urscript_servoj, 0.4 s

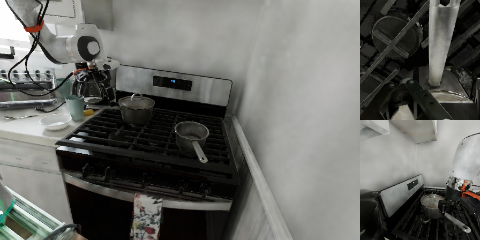R joints 8 -1 -4 -140 -16 149 47, 527 16 149, 20 -12 -97, 50 86 0, 59. Camera -110 -602 473, 85 32 -41, 40 -91 12
servoj([0.1335, -0.0250, -0.0757, -2.4445, -0.2798, 2.5994, 0.8262])
rq_move(84)

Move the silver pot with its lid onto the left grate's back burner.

servoj([0.1218, 0.0262, -0.0897, -2.4738, -0.3599, 2.7057, 0.8931])
rq_move(83)
